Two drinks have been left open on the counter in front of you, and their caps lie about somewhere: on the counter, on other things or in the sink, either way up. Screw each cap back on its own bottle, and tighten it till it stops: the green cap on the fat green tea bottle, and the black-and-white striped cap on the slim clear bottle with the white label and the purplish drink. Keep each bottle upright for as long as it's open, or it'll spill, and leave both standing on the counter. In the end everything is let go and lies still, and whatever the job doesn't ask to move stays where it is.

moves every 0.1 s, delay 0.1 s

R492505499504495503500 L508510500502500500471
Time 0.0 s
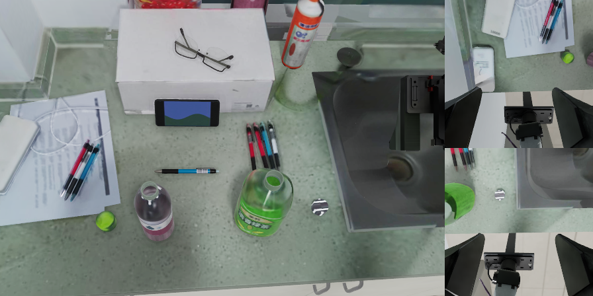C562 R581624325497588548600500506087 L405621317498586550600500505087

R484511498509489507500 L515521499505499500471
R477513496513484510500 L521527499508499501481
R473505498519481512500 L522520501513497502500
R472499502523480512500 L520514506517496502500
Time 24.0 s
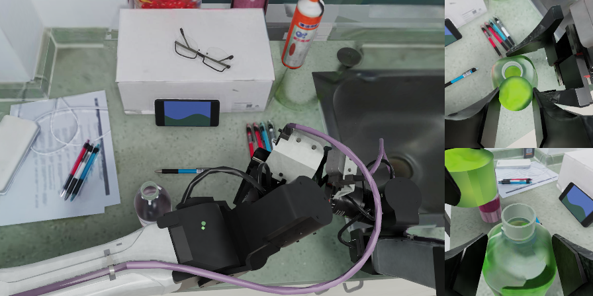C562 R528659319404496527527500596079 L528641313539551577589500454037

R500519492487499499490 L503500512
R500519492487499499490 L503499512
R500519492487499499490 L504498514
R500519492487499499490 L504498516
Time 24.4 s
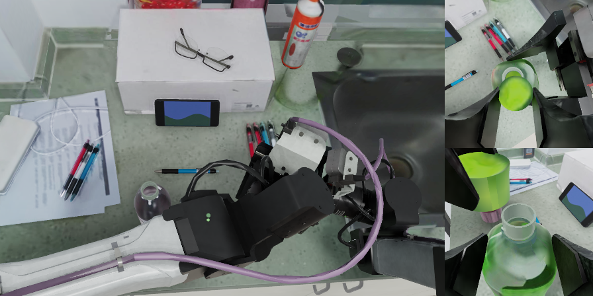C562 R528659319404496527527500596079 L529641315539552576589500454037

R500519492487499499490 L504498515
R500519492487499499490 L503498512
R500519492487499499490 L502497509
R500519492487499499490 L502496508
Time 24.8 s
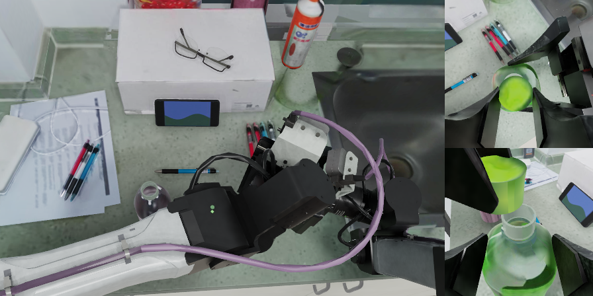C562 R528659319404496527527500596079 L529642317539552576589500454037

R500519492487499499490 L502495507
R500519492487499499490 L502496507
R500519492487499499490 L502496508
R500519492487499499490 L502497507
R500519492487499499490 L502497505
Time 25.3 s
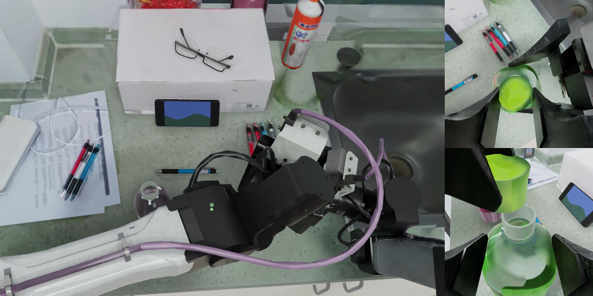C562 R528659319404496527527500596079 L529642318539552576589501454037

R500519492487499499490 L503497502
R500519492487499499490 L502498500
R500519492487499499490
R500519492487499499490
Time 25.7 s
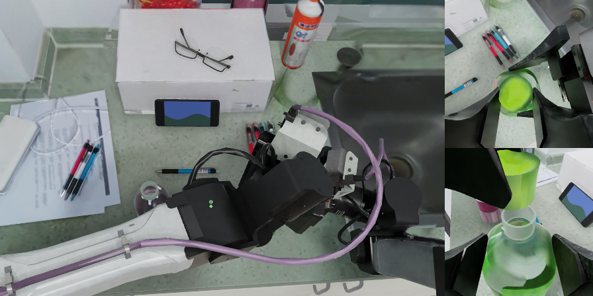C562 R528659319404496527527500596079 L530641319540550577589500454037

R500519492487499499490
R500519492487499499490 L500504499
R500519492487499499490 L500507499
R500519492487499499490 L500508499
R500519492487499499490 L499512499
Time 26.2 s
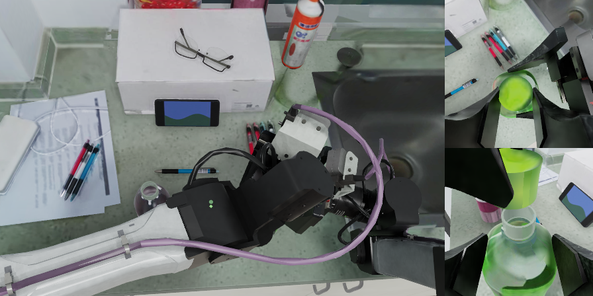C562 R528659319404496527527500596079 L530640319541549577589499454037

R500519492487499499490 L497516499
R500519492487499499490 L497517498
R500519492487499499490 L497517498
R500519492487499499490 L497517498
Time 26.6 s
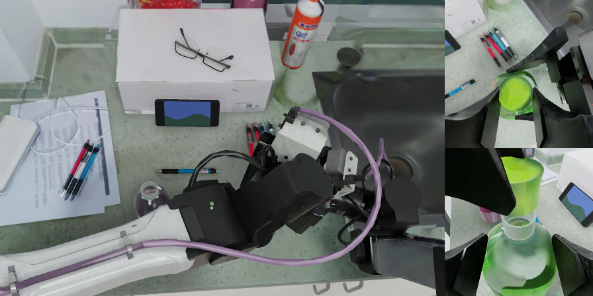C562 R528659319404496527527500596079 L531642319541549577589499454037

R500519492487499499490 L497517498
R500519492487499499490 L496517498
R500519492487499499490 L497516498
R500519492487499499490 L497516498
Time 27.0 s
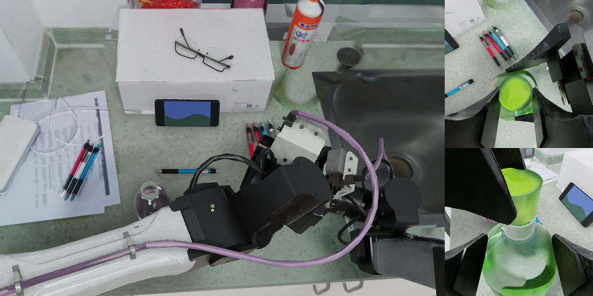C562 R528659319404496527527500596079 L531644319541549577589499454037

R500520492487499499490 L496517498
R500519492487499499490 L497517498
R500519492487499499490 L496518497
R500519492487499499490 L494522497498499504490
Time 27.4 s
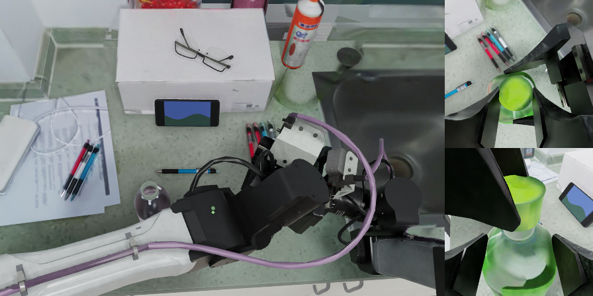C562 R528659319404496527527500596079 L532645320542548577588498454037

R500519492487499499490 L492526496498499505490
R500519492487499499490 L491527495497499505490
R500519492487499499490 L490530495497499507490
R500519492487499499490 L487534494496499508490
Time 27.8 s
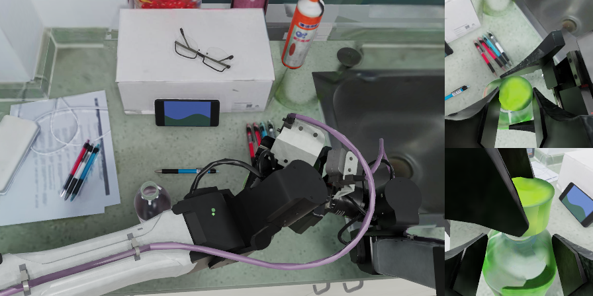C562 R528659319404496527527500596079 L533644321544544578588494453037

R500519492487499499490 L486535493496499509490
R500519492487499499490 L485535493495499510490
R500519492487499499490 L483536491494500512490
R500519492487499499490 L483536491494500513490
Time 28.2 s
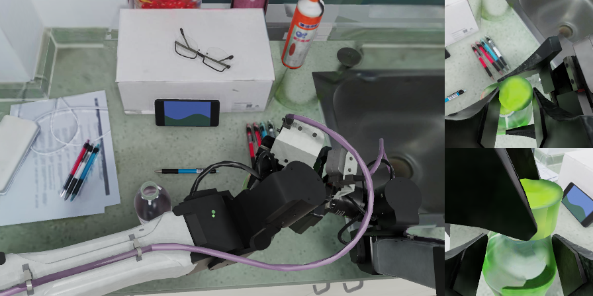C562 R528659319404496527527500596079 L535644321545541579588492454037

R500520492487499499490 L483536491494500513490
R500519492487499499490 L483536491494500512490
R500519492487499499490 L500500500500500500490
R500519492487499499490
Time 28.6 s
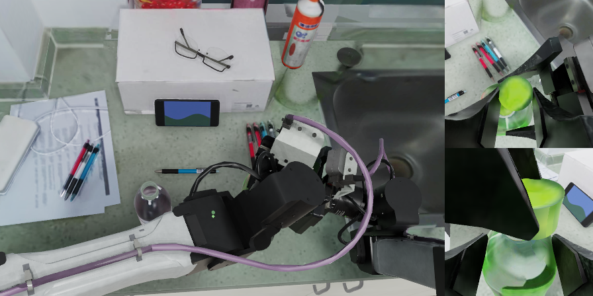C562 R528659319404496527527500596079 L535644322545540580588492454037

R500519492487499499490
R500519492487499499490 L499502499
R500519492487499499490 L497494496497500506490
R500519492487499499490 L494487492494500511490
R500519492487499499490 L488485484494500511490
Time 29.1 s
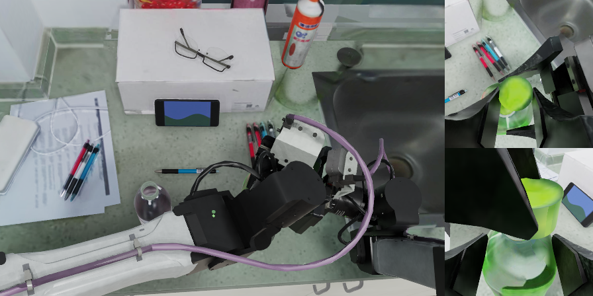C562 R528659319404496527527500596079 L534643321544542579588494454037

R500520492487499499490 L483489477494500509490
R500519492487499499490 L479499476495499508490
R500519492487499499490 L480495475497499504490
R500519492487499499490 L481487478
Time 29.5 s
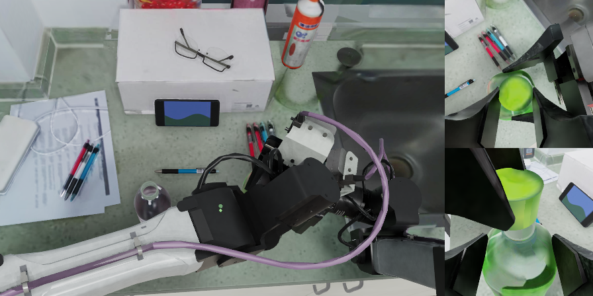C562 R528659319404496527527500596079 L532644318540551576588501453037

R500519492487499499490 L480483482500497498490
R500520492487499499490 L481481485501497497490
R500519492487499499490 L483482488502496497490
R500519492487499499490 L483483488502496497490
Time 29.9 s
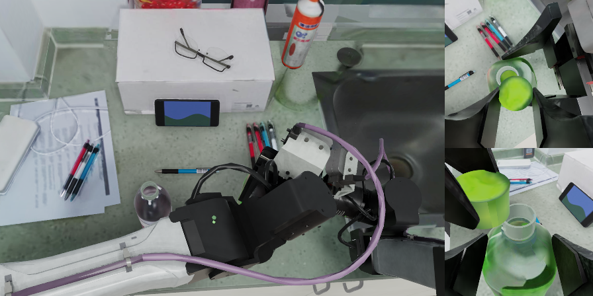C562 R528659319404496527527500596079 L530644313541553575587502451037

R500520492487499499490 L484482488502496497490
R500520492487499499490 L483481488502496497490
R500519492487499499490 L484481491502496497490
R500519492487499499490 L486481494502496497490
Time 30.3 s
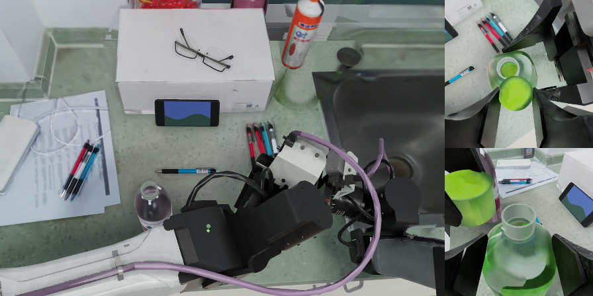C562 R528659319404496527527500596079 L528644311540553575587502451037

R500519492487499499490 L487482496502496497490
R500519492487499499490 L488483497502496497490
R500519492487499499490 L488483497502496497490
R500519492487499499490 L488483497502496497490
R500520492487499499490 L490484497502497497490
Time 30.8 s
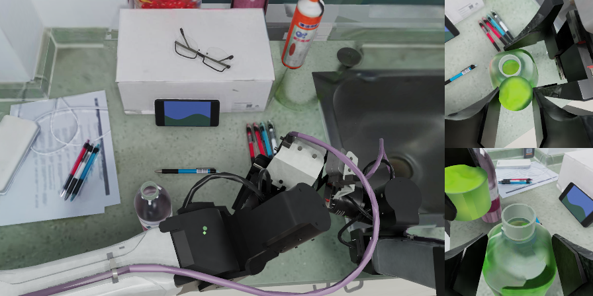C562 R528659319404496527527500596079 L527643310540553575588502452037

R500519492487499499490 L493489498502498498490
R500519492487499499490 L497497499
R500519492487499499490 L499504500
R500520492487499499490 L501505500
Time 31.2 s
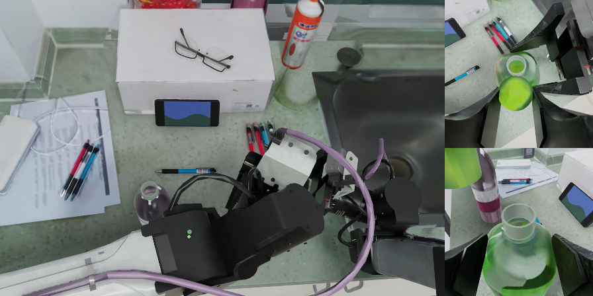C562 R528659319404496527527500596079 L525638310540550577589500454037

R500520492487499499490 L502504500
R500519492487499499490 L502503500
R500520492487499499490 L502503500
R500520492487499499490 L502503500
R500520492487499499490 L502503500
R500519492487499499490 L502503500
R500519492487499499490 L502502500
R500519492487499499490 L502503500
R500520492487499499490 L501502501
R500519492487499499490 L501502501
R500519492487499499490 L501502501
R500520492487499499490 L501502501
R500520492487499499490 L501502501
R500520492487499499490 L501502501
R500520492487499499490 L504503507
R500519492487499499490 L507504514
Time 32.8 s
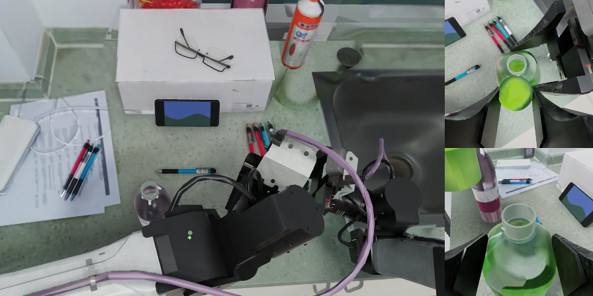C562 R528659319404496527527500596079 L525639309539550577589500454037

R500519492487499499490 L510503517
R500520492487499499490 L511497520
R500520492487499499490 L512489519501501496490
R500519492487499499490 L511485513501502495490
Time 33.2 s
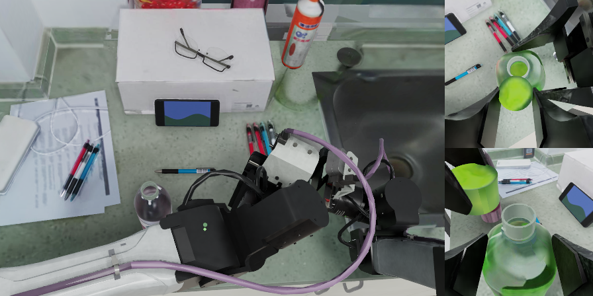C562 R528659319404496527527500596079 L526644313536553577590504456037

R500519492487499499490 L511485511501502495490
R500520492487499499490 L511488510501503495490
R500520492487499499490 L511489512501502496490
R500520492487499499490 L511489513502502496490
